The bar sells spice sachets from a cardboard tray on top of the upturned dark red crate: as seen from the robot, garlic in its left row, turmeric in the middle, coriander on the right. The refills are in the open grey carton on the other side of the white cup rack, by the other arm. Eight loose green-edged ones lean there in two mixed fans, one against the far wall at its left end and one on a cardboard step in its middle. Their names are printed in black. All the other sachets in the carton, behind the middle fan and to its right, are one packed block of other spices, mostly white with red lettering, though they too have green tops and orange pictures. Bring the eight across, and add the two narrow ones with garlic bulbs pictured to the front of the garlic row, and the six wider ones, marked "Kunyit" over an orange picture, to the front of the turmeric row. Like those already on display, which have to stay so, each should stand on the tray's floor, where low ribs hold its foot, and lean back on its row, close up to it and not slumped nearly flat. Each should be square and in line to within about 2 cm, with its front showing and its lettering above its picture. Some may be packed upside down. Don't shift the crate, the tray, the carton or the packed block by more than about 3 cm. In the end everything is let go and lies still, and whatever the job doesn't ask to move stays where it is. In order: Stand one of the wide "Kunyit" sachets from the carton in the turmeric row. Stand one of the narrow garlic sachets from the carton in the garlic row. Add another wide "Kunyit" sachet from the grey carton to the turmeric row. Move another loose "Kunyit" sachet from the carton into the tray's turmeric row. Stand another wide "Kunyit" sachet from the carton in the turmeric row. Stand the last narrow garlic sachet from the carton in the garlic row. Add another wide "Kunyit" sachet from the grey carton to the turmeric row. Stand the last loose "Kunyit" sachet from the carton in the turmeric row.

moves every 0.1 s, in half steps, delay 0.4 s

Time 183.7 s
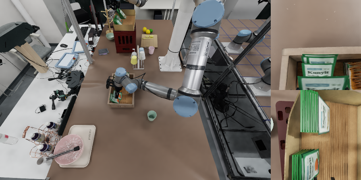C556 R450651628534594500594466498025 L457728389477597500502500600075

R498488500 L502472498
R500490500 L502472498
R500490500 L502472498
R500492502 L502474498
R500492500 L502476498
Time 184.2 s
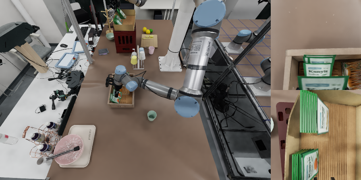C556 R450649628534594500594466498025 L457723389477597500502500600075

R500494500 L502478498
R498494500 L502480498
R498494500 L502482498
R498494500 L502484498
R500494502 L502486496
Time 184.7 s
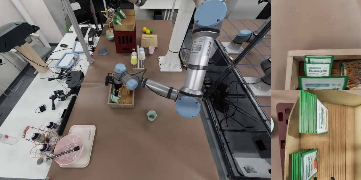C556 R450648628534594500594466498025 L457719389477597500502500600075

R500496502 L502488496
R500496500 L502488496
R500496500 L502488498
R500496500 L502490498
R498496500 L502490498
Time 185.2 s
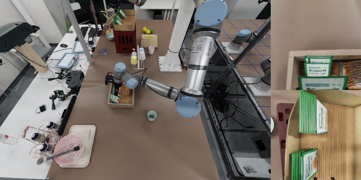C556 R450647628534594500594466498025 L457717389477597500502500600075

R498496500 L502490498
R498496500 L502490498
L502490498
R500496500 L502488498
L502488498
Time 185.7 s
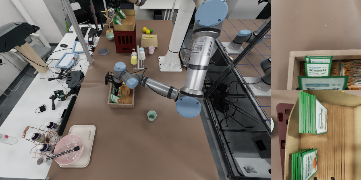C556 R450647628534594500594466498025 L457716389477597500502500600075

L502490498
L502492498
L502494498
L502496498
L502496498
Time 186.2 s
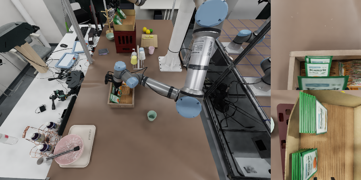C556 R450646628534594500594466498025 L457714389477597500502500600075

hold
hold
hold
hold
hold
